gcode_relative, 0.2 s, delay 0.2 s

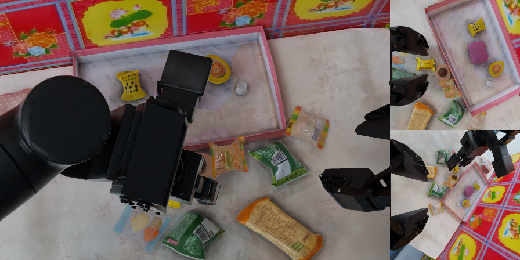R 409 -160 127, 46 41 -79, 67 -74 0, 63. L 435 42 19, 19 -9 -98, -42 -91 0, 45. Camera 171 57 790, 41 -7 -91, -16 -99 0

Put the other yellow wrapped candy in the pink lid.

T1 G91 G1 X0.0 Y0.0 Z0.0 A0.0 B0.0 C0.0 S63.5
T2 G91 G1 X0.9 Y-0.4 Z0.1 A-0.1 B0.0 C-0.1 S10.7
